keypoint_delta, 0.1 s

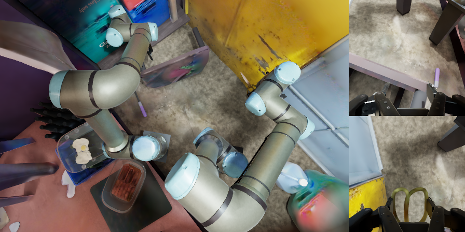R 321 930 214, 0 100 1, -88 0 -47, 60. L -254 1033 440, 25 87 -43, -77 -9 -63, 68. Camera 1391, -8 99 11, 100 9 0

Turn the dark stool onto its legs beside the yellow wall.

R500500500492500495509500505 L513497498510502506492504513
